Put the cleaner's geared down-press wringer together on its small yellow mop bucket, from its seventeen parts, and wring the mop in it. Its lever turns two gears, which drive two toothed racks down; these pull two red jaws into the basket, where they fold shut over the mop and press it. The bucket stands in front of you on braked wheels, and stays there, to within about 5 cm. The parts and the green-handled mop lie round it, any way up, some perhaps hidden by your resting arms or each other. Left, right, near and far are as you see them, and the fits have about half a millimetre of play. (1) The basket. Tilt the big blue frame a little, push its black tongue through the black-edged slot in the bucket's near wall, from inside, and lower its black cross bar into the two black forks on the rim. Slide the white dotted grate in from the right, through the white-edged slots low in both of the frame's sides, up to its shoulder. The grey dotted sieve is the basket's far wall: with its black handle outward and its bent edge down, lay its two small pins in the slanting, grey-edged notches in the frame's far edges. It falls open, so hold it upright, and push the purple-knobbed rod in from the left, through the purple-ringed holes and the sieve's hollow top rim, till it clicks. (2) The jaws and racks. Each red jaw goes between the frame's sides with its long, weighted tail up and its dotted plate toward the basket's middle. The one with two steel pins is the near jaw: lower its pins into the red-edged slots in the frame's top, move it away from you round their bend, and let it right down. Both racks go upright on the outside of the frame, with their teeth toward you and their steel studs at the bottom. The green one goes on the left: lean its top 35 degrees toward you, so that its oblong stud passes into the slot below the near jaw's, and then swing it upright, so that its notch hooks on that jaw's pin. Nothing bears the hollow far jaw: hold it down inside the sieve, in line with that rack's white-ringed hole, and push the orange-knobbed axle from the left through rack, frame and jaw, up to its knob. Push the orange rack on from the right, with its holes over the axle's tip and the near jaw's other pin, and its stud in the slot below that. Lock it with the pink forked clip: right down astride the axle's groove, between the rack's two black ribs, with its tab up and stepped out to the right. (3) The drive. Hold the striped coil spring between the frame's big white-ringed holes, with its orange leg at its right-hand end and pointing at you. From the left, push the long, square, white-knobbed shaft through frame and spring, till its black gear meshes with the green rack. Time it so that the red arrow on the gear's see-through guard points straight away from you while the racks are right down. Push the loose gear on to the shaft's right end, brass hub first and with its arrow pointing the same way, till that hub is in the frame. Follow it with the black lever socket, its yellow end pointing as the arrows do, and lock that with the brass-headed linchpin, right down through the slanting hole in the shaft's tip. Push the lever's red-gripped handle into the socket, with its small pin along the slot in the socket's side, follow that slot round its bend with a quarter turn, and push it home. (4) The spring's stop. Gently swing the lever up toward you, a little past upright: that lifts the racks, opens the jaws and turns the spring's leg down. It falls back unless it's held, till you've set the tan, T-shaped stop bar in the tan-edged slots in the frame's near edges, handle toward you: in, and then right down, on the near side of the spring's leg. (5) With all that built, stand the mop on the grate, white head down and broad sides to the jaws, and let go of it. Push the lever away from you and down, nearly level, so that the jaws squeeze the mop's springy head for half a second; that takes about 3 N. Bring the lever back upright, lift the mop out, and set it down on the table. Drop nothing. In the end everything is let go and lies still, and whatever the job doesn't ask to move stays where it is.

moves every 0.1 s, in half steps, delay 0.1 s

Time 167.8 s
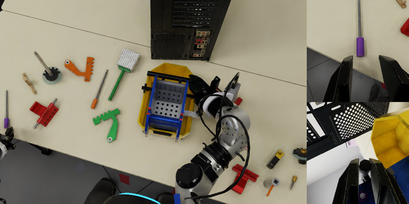C570 R522695337451537578491587452012e523686269 L391728312490567574599497516033e411684238

L489518512
L493514512
L494512514
L493512512
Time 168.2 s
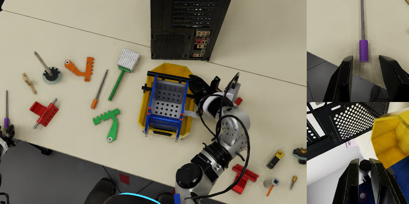C570 R522695337451537578490587452012e523686269 L390731315490568573599497516033e411686241

L494508508
L494506510
L495508512
L496504509
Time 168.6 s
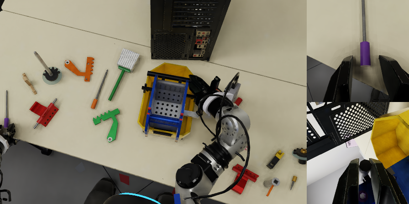C570 R522695337451537578490587452012e523686269 L390733316490568573599497516033e412687243

L497502503
L498502499497500503467
L498502501497500503467
L498502501497500503482
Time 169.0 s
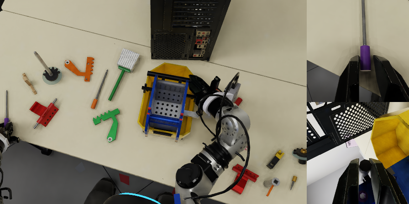C570 R522695337451537578490587452012e523686269 L389733317490567573599498516015e412687245

L498502501499500502490
L498502499499500502490
L499502498498500501490
hold
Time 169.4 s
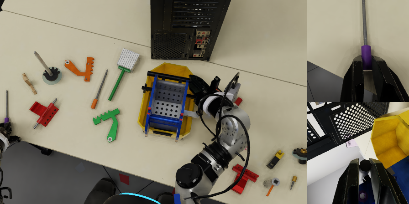C570 R522695337451537578490587452012e523686269 L389733317489568573599499516011e411686245

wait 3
L500472500
L500442500
L514422506514510506490
L528414519529520513490
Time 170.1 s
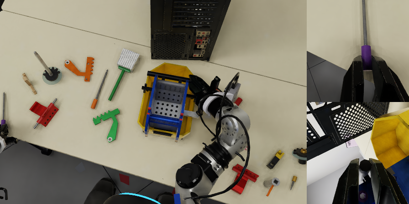C570 R522695337451537578490587452012e523686269 L388730315488570570599502516011e410684243

L536422523537528519490
L536432523538530523490
L536436523538532525490
L537440519538532525490
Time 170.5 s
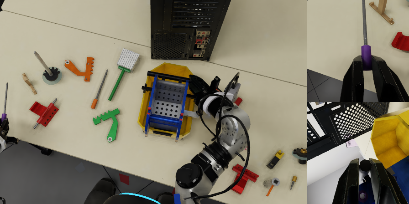C570 R522695337451537578490587452012e523686269 L393719317493557582599510502011e410682238

L538442518538532525490
L540446516537532527490
L546448516535534528490
L552452514532534526490
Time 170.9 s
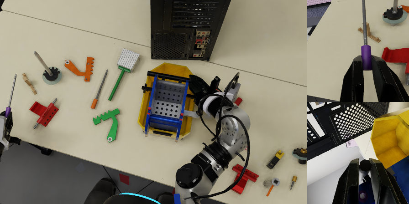C570 R522695337451537578490587452012e523686269 L399712320501540592596526488011e411684234

L556452515532534524490
L560454514532534524490
L563454515532536524490
L565458515530536525490
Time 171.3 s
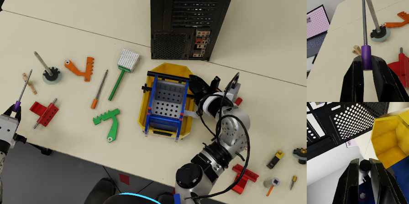C570 R522695337451537578490587452012e523686269 L408705322515526595587543475011e412685234

L565460515528534525490
L569462516528536525490
L571462517528536525490
L571466517526536524490
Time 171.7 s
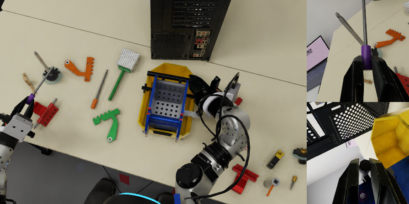C570 R522695337451537578490587452012e523686269 L419699326531514594573559467011e412687238

L573470517524538524490
L573472517524538524490
L573476515524538524490
L575478514524538524490
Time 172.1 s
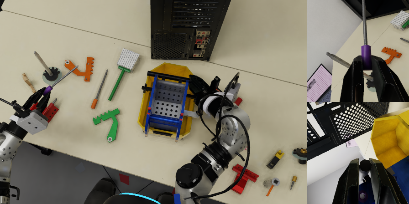C570 R522695337451537578490587452012e523686269 L432694330549508587555574462011e412688246

L575482516522538525490
L575484516522538525490
L575488514520538526490
L575490514520538526490
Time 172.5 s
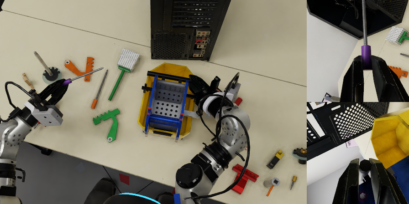C570 R522695337451537578490587452012e523686269 L445691334566506575535586463011e414688256

L575494514518538526490e530502568
L573496515518538526490
L548498507513526515490
L545502504510522514490
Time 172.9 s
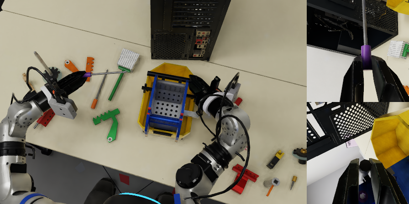C570 R522695337451537578490587452012e523686269 L457689338579510561514594468011e419688268

L547498503510522514490
L552490506512524513490
L538494502509520510490
L532496497505514505490
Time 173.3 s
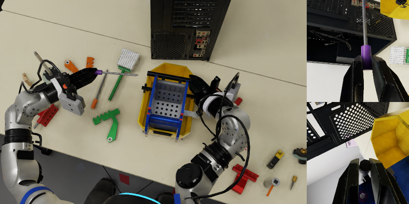C570 R522695337451537578490587452012e523686269 L464689340584514553502596472012e423687275

L532494495504510501490
L533490493504510501490
L532484495506508498490
L530482496508508498490
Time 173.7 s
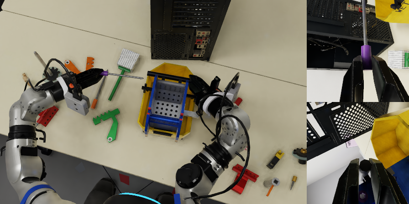C570 R522695337451537578490587452012e523686269 L467691340585517550498596472012e424687277

L530482496508508498490
L530482496508508498490
L526480495505508496490
L519480495505506496490
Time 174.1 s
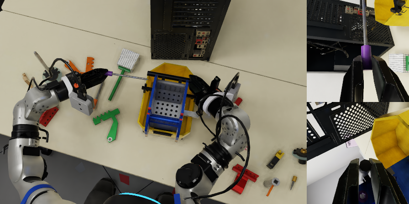C570 R522695337451537578490587452012e523686269 L470691340586518549496596473012e425687277

L515480496505506496490
L515480494505506495490
L513482494505506495490
L513482494505506495490
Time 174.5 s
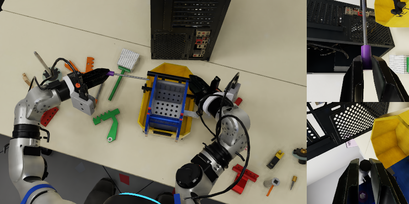C570 R522695337451537578490587452012e523686269 L471691340586518548495596473012e425687277

L511484495505504495490
L508490498
L504492499
L499496502
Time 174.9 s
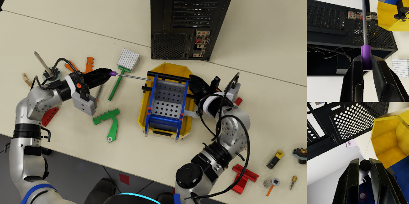C570 R522695337451537578490587452012e523686269 L472689339587516547496597475012e426687277

hold
hold
hold
hold
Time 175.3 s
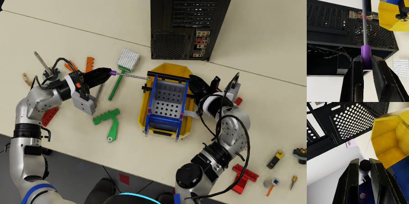C570 R522695337451537578490587452012e523686269 L472689339587515547497597475012e426687277

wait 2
L505500496501502502490
L509500493
L509500495
L503502497
L504504499
L508504498
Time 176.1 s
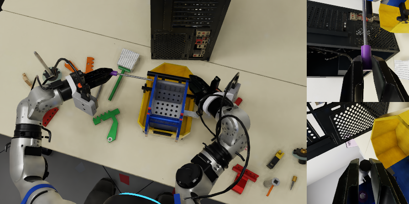C570 R522695337451537578490587452012e523686269 L473688339587515546497597476012e426687277

L508504498
L508506498
L508506498
L511506495
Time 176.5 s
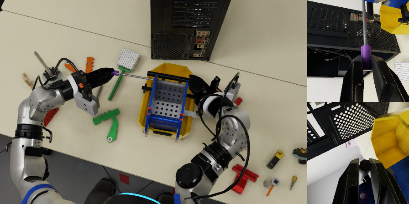C570 R522695337451537578490587452012e523686269 L474688339587514547497597475012e426688277

L513506494
L515506494
L517506493
L520506490
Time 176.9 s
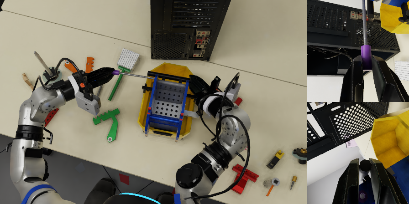C570 R522695337451538578491587452012e523686269 L474688340586515548498597474012e426688277

L518506491
L518504489503506503490
L518504489502506501490
L518504489502508501490
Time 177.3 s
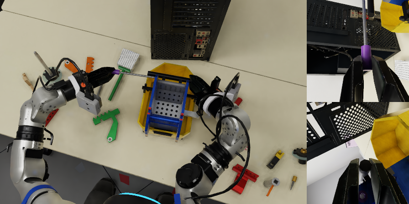C570 R522695337451538578491587452012e523686269 L474688340585515550498597474012e425688276

L518504489501508502490
L517504487501508502490
L517504487501508502490
L517504487501508502490
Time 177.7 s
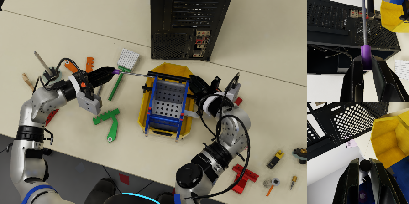C570 R522695337451538578491587452012e523686269 L474688340585515550498597475012e426688276

L517504487502508501490
L517504487502508501490
L517504487501508502490
L517504487501508502490
L517504487501508502490
L517504487502508501490
L517504487502508501490
L511504488502508501490
L507504488501508502490
L501504489501508502490
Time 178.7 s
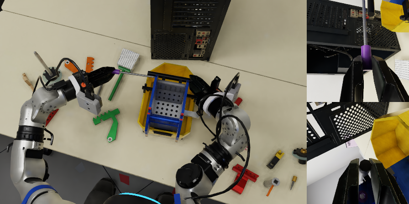C570 R522695337451538578491587452012e523686269 L474688340585515550498597475012e426688276

L498504492501508502490
L494502493501506502490
L489502497
L491504498
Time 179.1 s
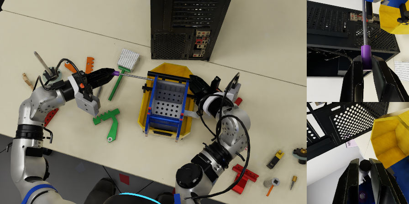C570 R522695337451538578491587452012e523686269 L474688339587514547497597476012e426688277

L494504500
hold
hold
hold
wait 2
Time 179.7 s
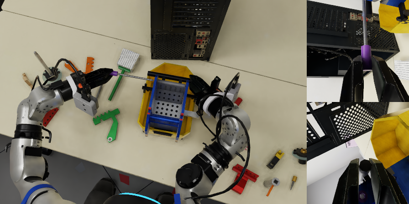C570 R522695337451538578491587452012e523686269 L473688339587515547497597476012e426687277

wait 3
L500500500
L501500502502500501490
hold
hold
L502500501
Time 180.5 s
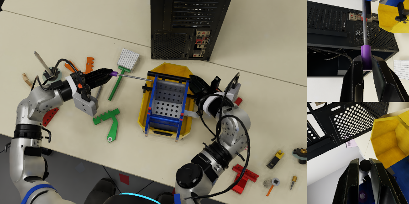C570 R522695337451538578491587452012e523686269 L473689339587515546496597476012e426687277

L506498500
L508498500
L510500499
L510502497
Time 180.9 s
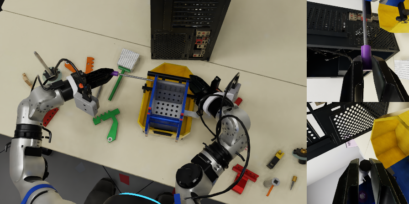C570 R522695337451538578491587452012e523686269 L474688339587515547495597476012e426687277

L512502497
L512502497
L512502499
L512502497
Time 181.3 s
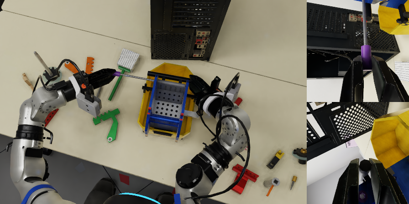C570 R522695337451538578491587452012e523686269 L475688339587516547495597476012e426688277

L512502497
L510502497
L506500498
L505502496
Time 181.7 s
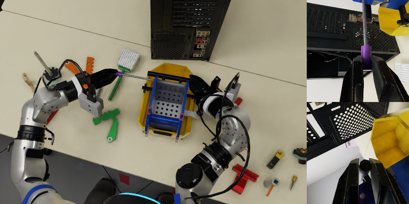C570 R522695337451538578491587452012e523686269 L476688339587516547495597476012e426688277

L505502496
L505500496
L503500497
hold
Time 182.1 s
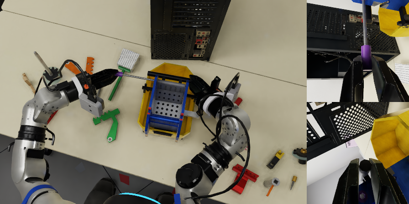C570 R522695337451538578491587452012e523686269 L477689339587515547496597476012e426689276

hold
L515500496
L531500493
L543500492
L545500491
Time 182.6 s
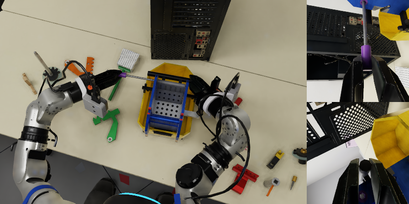C570 R522695337451538578491587452012e523686269 L480689338587515547496597476012e427690276

L545500491
L543502490
L527502494
L526502495
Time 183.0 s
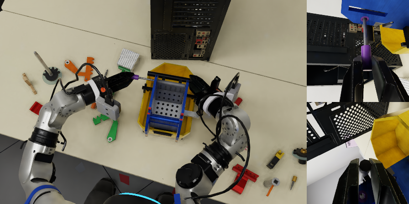C570 R522695337451538578491587452012e523686269 L487689336587515547496597476012e429693276

L526502495
L527502494
L520500496
L514500498
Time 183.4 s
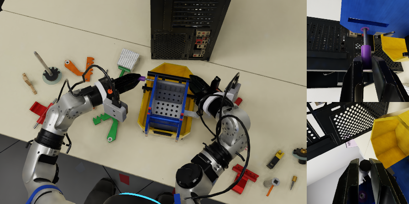C570 R522695337451538578491587452012e523686269 L491689336587515547497597476012e430694276

L510500499
L510502497
L512502497
L512500497
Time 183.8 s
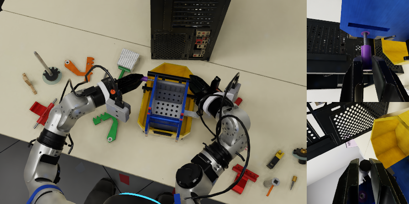C570 R522695337451538578491587452012e523686269 L493689335587515547496597476012e431694276

L512502499
L512500499
L512500499
L510502497
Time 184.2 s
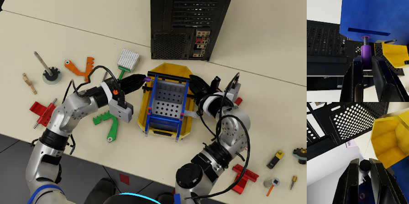C570 R522695337451538578491587452012e523686269 L494689335587515547496597476012e432695277

L510502497
L508500498
L506500500
L506502498
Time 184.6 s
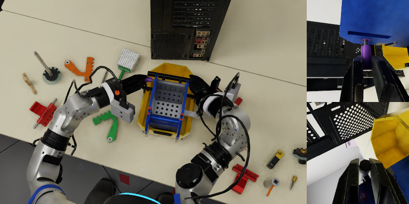C570 R522695337451538578491587452012e523686269 L495689335587515547496597476012e432695277

L504502499
L504502499
hold
hold
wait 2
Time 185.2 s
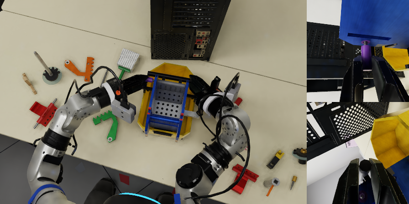C570 R522695337451538578491587452012e523686269 L496689335587515547496597477012e433695277

L502500499
L506500498
L508500498499500498490
L508498500
L506498500
L506500498
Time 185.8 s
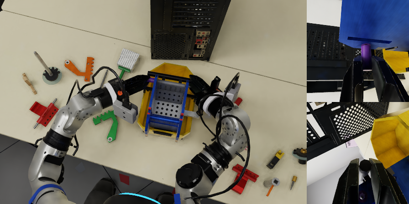C570 R522695337451538578491587452012e523686269 L497689335587515547496597476012e433695277

L506500498
L506498498
L506500498
L506500498
